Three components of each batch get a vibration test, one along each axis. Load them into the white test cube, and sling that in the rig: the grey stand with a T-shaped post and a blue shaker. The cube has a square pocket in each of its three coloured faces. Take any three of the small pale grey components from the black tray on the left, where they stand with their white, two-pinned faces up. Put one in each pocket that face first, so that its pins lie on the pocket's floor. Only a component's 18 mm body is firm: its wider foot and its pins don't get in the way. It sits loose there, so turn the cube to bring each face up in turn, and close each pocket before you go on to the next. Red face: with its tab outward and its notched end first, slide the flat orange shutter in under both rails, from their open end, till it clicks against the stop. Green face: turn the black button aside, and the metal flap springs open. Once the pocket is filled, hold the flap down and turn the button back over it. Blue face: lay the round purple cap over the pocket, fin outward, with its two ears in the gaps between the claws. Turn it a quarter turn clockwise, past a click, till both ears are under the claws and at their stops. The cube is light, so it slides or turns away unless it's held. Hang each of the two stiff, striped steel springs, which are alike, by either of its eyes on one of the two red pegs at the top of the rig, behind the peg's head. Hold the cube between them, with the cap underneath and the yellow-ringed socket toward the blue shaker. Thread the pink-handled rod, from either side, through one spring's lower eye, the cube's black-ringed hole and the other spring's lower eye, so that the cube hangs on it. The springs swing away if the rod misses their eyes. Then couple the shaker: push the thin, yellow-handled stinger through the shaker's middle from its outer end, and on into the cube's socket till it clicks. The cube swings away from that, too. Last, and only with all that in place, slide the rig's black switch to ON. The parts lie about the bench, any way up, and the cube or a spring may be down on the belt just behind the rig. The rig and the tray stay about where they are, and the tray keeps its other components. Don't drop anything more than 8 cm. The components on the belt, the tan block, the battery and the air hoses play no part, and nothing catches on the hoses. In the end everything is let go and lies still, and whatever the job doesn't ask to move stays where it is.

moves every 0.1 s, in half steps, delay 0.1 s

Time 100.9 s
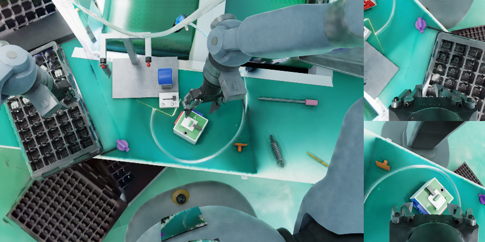C579 R512756305478592467406471481071e575613311 L425756313513599502423511437025e386634243

R513506509486518495508 L433508511509508511500
R511506507492514495500 L453502509507504507500
R510506505490514495511 L451504509507504507500
R508506503486516497511 L438508512509508511500
R511508509486516495507 L429512509509506513500
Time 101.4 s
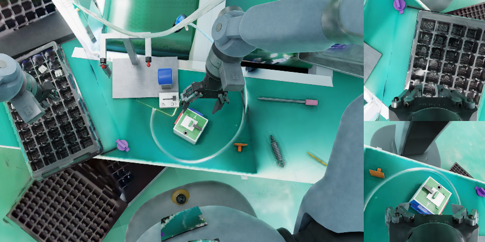C579 R512756307474588461404471498086e575616312 L410759316504600509418509443025e384634239

R512506505490512495500 L453508505505504507500
R511504507490512495511e512516505 L453512505505504507500e500494498
R510504503486514495511e516522506 L445514508507506511500e500494500
R505504507488514497507 L443512508505504511500
R506504505492512497500 L457506510505502507500
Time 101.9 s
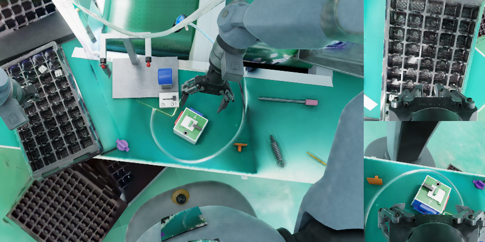C579 R512757308471584455404475515100e576620314 L394763318495599515414504449025e383635237

R510504503494508497500 L468506503504502504500
R510504503488512495500e518526504 L476506504504502504500
R510504505485516492500e521534506 L479506504
R505506507484516494500 L482506502502502502500
R504504504490510497500 L486502503
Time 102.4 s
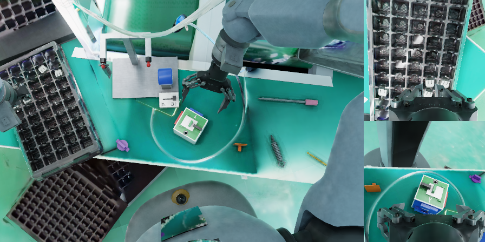C579 R512757310468580450406481529100e579625315 L388766319492598518413502451025e382636236

R507506507486512495500e518530504 L494498501e504490504
R507504507481520492500e524542504 L496496502e505488507
R507506511486516495500 L497494506
R505504509485514492500 L499494506
R505504509479520490500e514542505 L500494504
